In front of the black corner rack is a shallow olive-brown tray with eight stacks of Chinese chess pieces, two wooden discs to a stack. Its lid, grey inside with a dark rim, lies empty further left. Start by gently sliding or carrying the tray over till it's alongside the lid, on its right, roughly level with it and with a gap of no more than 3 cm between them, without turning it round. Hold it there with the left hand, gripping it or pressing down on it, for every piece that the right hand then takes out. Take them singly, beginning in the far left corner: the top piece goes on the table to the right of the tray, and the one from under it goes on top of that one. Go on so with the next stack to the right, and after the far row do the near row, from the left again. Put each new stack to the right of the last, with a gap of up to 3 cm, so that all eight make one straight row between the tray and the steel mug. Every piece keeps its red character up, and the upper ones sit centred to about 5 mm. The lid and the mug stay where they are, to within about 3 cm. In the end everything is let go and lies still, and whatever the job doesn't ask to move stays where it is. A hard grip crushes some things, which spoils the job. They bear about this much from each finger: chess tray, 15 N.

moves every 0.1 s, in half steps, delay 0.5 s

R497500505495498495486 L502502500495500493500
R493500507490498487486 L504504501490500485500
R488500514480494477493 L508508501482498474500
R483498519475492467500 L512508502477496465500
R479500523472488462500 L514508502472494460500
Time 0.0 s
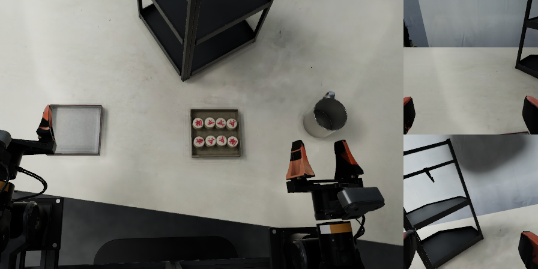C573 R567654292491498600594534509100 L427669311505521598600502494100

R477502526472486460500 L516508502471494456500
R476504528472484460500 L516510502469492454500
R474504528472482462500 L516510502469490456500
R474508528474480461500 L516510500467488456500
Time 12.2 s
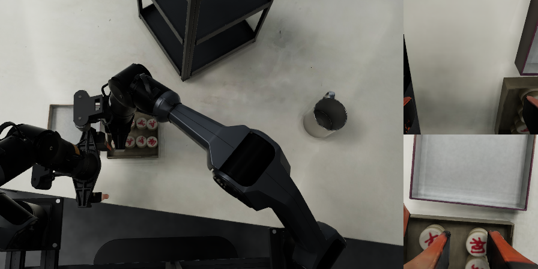C573 R465706313473596496491502600037 L463705285531595501498500600100

R507500517498512502500 L491524481496506503500
R507500517498512502500 L489524479496506503500
R507500517500510502500 L489520481
R508502513500508500500 L492516485
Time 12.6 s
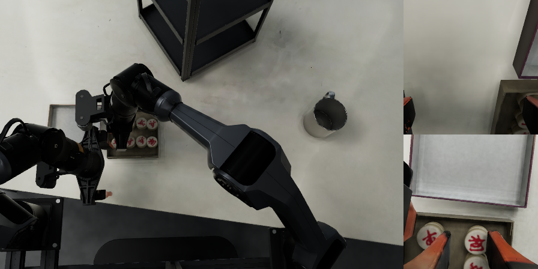C573 R466707313473596496491502600036 L464707287531595501495500600100

R507502507 L489514483
R506502501 L489514483494502503500
R504502499 L489514483494502503500
L489514483494502503500
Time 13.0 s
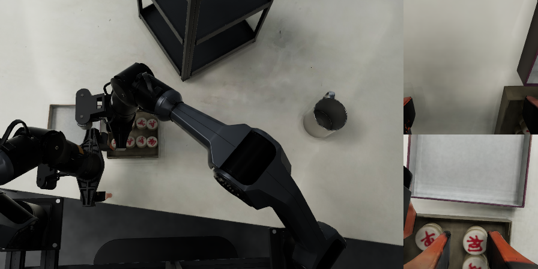C573 R466707314472596496493502600036 L464709286531595501497500600100

L491514483494502503500
L489512483494502503500
L489512483495500505500
L489512483495500505500
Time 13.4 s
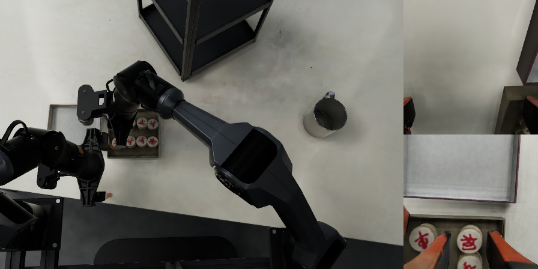C573 R467707315472596497496502600036 L464709286532595502497499600100

L489514483495500505500
L489514483495502505500
L489512483495502505500
R502506502 L489512483495502505500
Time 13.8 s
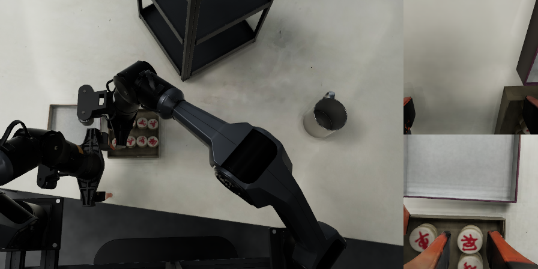C573 R467707315472596497496502600036 L464709286532595502498499600100

R502512502500498500500 L489510483495502505500
R503516504 L490510485495502505500
R503516504 L490510485495502505500
R499516504 L490510485495502505500
R497516505 L490510485495502505500
R497514505 L490510487495502505500
R496510503 L490510487495502505500
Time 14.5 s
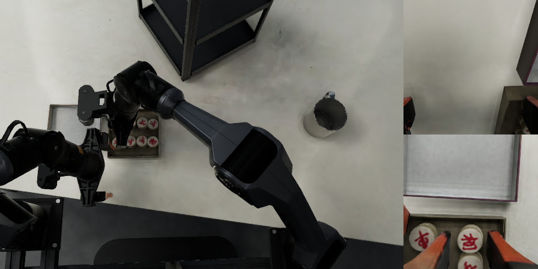C573 R467707315472596497496502600036 L464709286532595502497499600100

R496506503 L490508487495502505500
R496504503 L490508487
R496502503 L492508487
R496502503 L492506489
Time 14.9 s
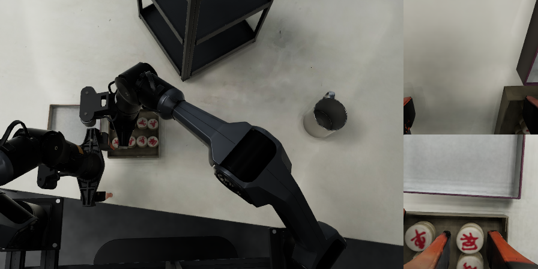C573 R468709316473596497496502600036 L464709286532595502497499600100

R496502503 L492506489
R496502501 L492506489
L494506489
L495506491
